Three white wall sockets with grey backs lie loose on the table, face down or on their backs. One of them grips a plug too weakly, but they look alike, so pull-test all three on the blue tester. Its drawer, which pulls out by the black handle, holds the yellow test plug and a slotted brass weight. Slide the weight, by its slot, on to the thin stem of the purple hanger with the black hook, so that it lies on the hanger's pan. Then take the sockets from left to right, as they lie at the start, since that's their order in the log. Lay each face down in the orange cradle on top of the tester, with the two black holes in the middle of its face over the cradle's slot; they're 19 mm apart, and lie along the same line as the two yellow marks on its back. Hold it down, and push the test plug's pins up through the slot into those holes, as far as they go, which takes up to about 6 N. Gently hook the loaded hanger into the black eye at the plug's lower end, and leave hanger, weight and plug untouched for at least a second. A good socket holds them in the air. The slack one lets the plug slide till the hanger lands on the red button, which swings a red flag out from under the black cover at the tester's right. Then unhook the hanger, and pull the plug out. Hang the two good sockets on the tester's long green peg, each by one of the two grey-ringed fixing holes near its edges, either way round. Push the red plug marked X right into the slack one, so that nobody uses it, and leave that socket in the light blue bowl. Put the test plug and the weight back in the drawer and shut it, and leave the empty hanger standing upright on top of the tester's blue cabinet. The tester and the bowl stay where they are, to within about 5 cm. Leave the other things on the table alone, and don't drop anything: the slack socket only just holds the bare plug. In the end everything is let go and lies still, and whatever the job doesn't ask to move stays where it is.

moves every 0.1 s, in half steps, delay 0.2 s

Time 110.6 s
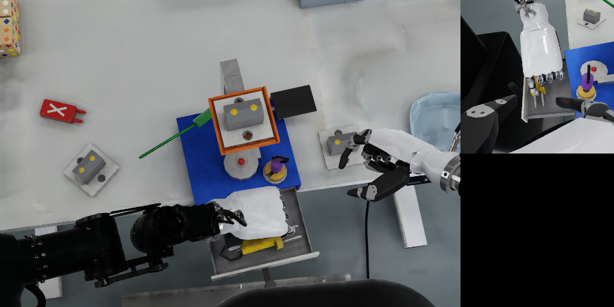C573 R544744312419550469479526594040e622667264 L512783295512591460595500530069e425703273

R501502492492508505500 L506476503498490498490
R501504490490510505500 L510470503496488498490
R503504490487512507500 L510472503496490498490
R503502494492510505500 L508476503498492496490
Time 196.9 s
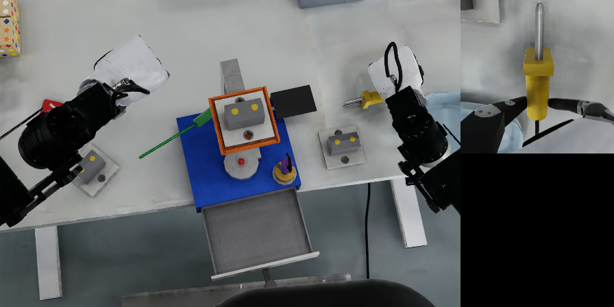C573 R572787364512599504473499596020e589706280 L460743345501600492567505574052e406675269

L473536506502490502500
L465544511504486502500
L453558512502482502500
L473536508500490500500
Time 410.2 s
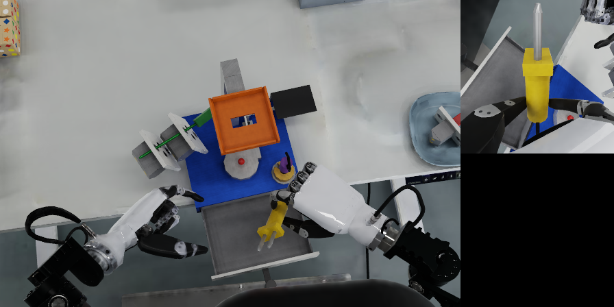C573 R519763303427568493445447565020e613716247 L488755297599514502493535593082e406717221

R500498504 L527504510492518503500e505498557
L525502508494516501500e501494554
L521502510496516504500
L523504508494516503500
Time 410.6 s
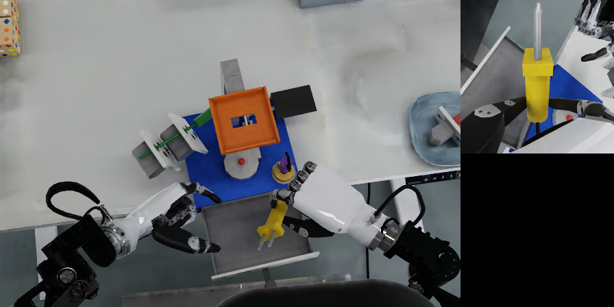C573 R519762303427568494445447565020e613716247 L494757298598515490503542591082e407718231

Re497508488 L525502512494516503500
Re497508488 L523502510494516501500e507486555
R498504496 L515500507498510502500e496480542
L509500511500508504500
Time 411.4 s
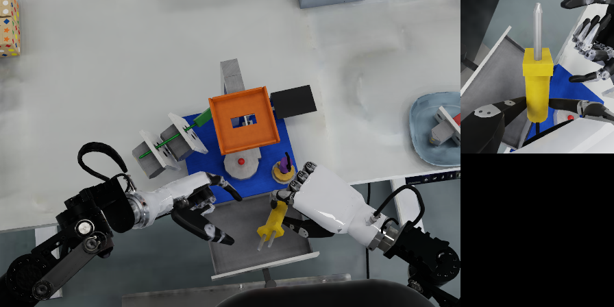C573 R519763303427568494445447565020e612717246 L501759300594517472516551584082e409714248

L511500509498510502500
L512498505498508502500
L514498503500508500500
L514500501498508500500e506482529
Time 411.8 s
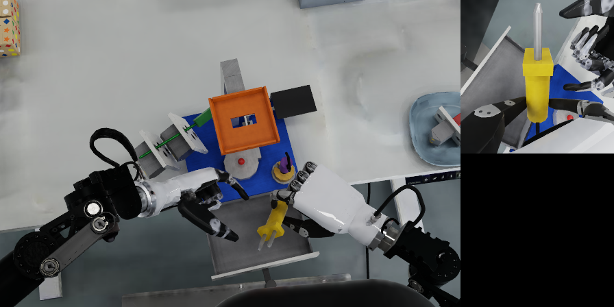C573 R519763303427568494445447565020e612717246 L503759302592516465521554581082e411710255

L514498501498510500500e505476533
L509498507500510502500
L514498505498508500500
L516498501498508500500
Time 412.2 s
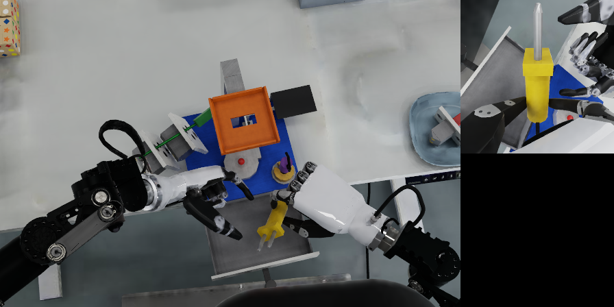C573 R519762303427568494445447565020e612717245 L504760302590516461524556579082e412707260

L514500501498510500500e512484525
L514498501498510500500e512480527
L514498503500510500500
L516498499498510498500
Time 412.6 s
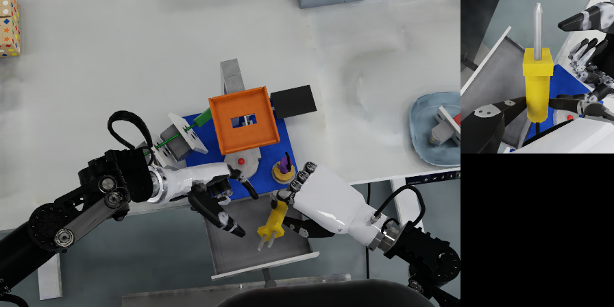C573 R519762303427568494445447565020e612717245 L506761303589516456527559576082e414706264

Re497506494 L514498497498506498500
Re497506494 L510496497e505490510
R496502498 L508496497e503490508
L504496498
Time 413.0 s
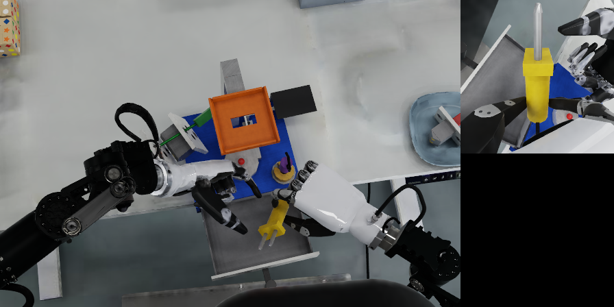C573 R519762303427568494445447565020e612717245 L507761303587515454529560575082e416704266

L506494497
L506496497
L506498495
L504498498
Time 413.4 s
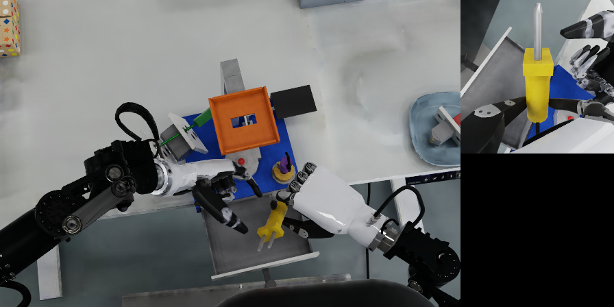C573 R519763303427568494445447565020e612718245 L508761303587515454530559575082e416703267

hold
hold
hold
hold
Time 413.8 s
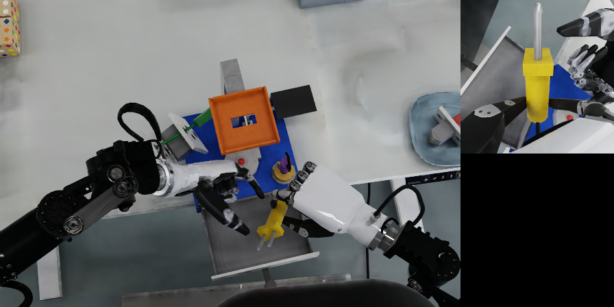C573 R519763303427568494445447565020e612718245 L508760303587515453530559575082e416703267

L510498497
L523496494
L527494492
L527494492
L527494492e511486517
L525494492498500498500e510482519
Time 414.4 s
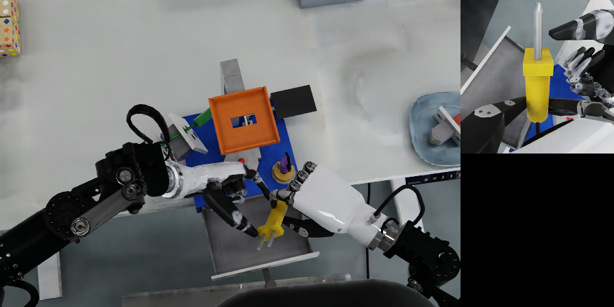C573 R519762303427568494445447565020e612718245 L513760302587515453530559575082e418703268

L512496497
L504498500
L500500502500500500467
L502500500500500500467
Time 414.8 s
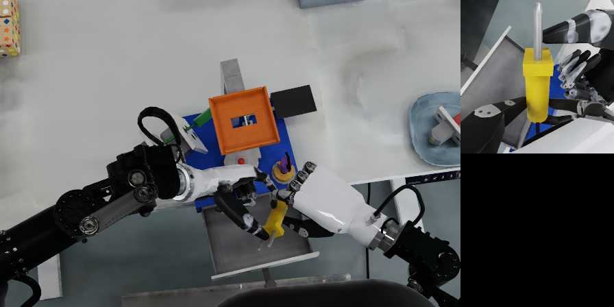C573 R519763303427568494445447565020e612718245 L516759301587514453531559574082e420702270

L502498498500500500486
L502498498500500500488
L502498498500500500488
L502498498498500498488
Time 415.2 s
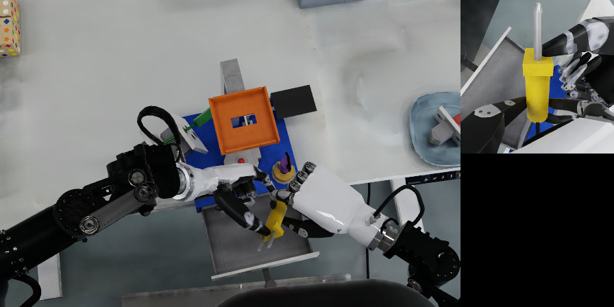C573 R519762303427568493445447564020e612718245 L516759301587515453530559575069e420702270

R502500500500500500523
R502500500500500500523
R500502500500500500514
R500500500500500500505 L498502502
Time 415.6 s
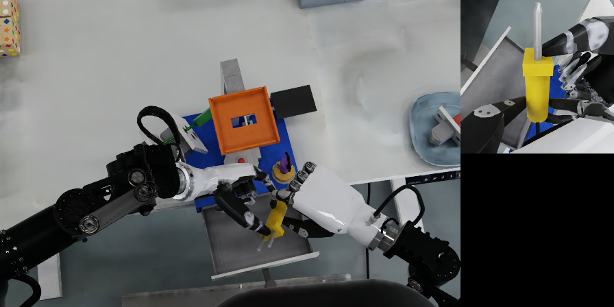C573 R519763303427568494445447565032e612718245 L516759301587513453531560574069e420702271

L498502502
L498502502
hold
R510494503
R519488508
R521490508
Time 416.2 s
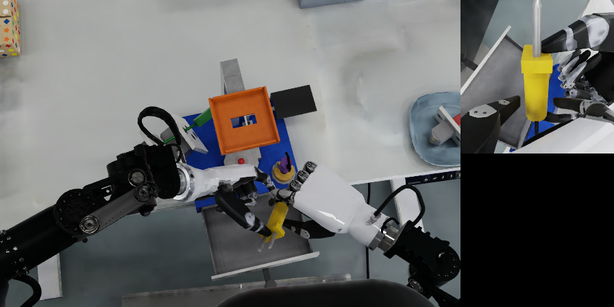C573 R519762303427568494445447565034e612717245 L516759301587513453531560574069e420702271

R521490508 Le499484510
R523488510 Le499480510
R521488510 L498500504
R523490512496500496500 L496500502506506501490
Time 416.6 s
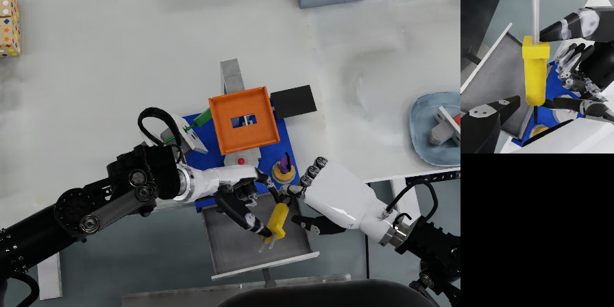C573 R523760305426567494446447565034e615715244 L516759301587513453531560574069e420701271

R525490512493502493500 L492502499512510501490
R527490514491504493500e512484499 L490502499512512501490
R525490514491504493500e512486499 L490502495512514501490
R523494510490502495500 L490502497512514501490
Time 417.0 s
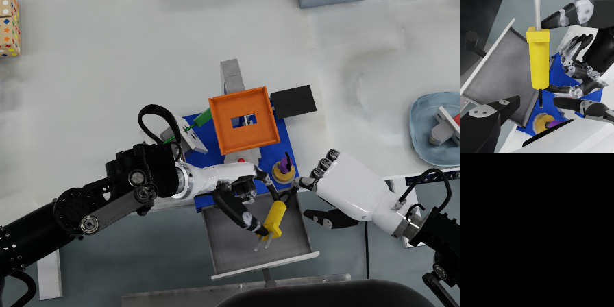C573 R529758308429570492445452568034e618711245 L515759301584517449535555576069e419699272

R525492510490502495500 L490500497512512501490
R527490514491504493500 L490500497514512501490
R525490514491504493500 L491500493514514501490
R515494509496502496500 L489500491518518502490
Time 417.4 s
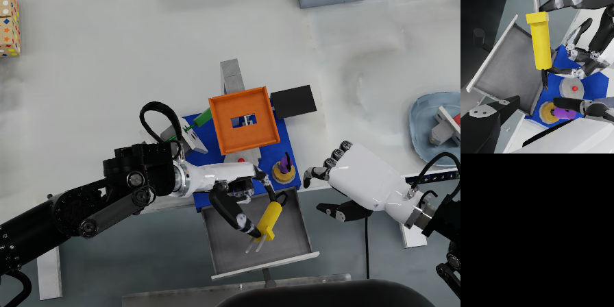C573 R533757309430571488445458573034e620709245 L513760301580522444541549577069e418698272

R506496505 L487498489524522502490
L487496485526524502490
L489496485526524502490
L491496483526524502490
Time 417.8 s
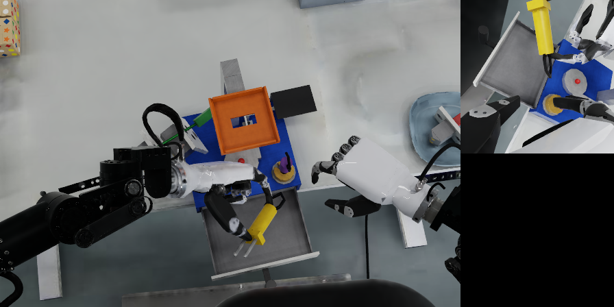C573 R536756310432572487445462575034e621706245 L510760299569535437552536577069e416696271

L494496481526522502490
L496496480526522504490
L496498478526524504490
L500504478526526504490
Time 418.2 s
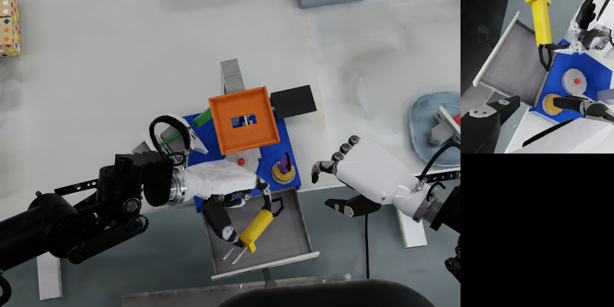C573 R536756311432572487445462575034e621706245 L508760297558550436563523574069e414693271

L504510478524526504490
L508514479524526504490
L508518479524526504490
L508522479520526504490
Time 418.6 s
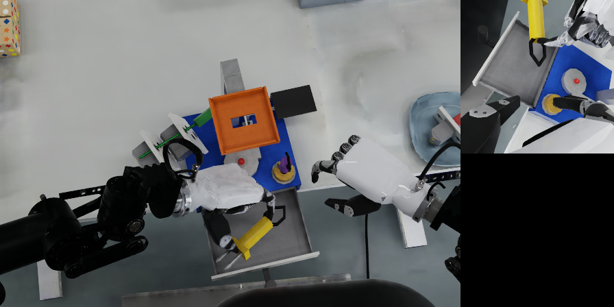C573 R536756311432572487445462575034e621706245 L508761295546563438573512567069e414692272

L508526481518528506490
L505520488510520503490
L505520490508516503490
L503524492512518503490
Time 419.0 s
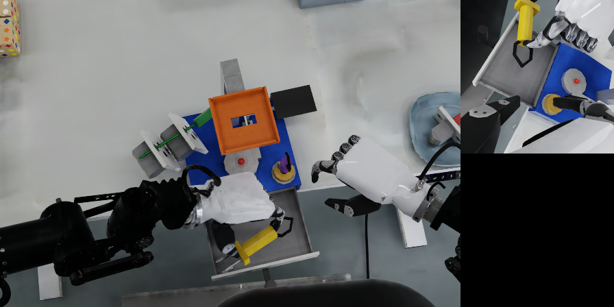C573 R536756311432572487445462574034e621706245 L510766292533574441584505554069e417692274

L505522488510520503490
L501516492506514503490
L501516494504512500490
L501518494504514500490
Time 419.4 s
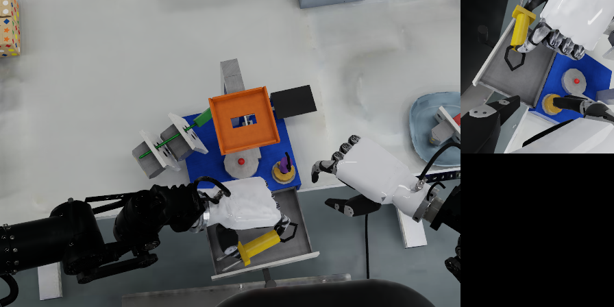C573 R536756311432572487445462574034e621706245 L511770292526579445589503545069e420693275

L499518492504514502490
L499516492504512502490
L501514494504512502490
L501514494504512502490
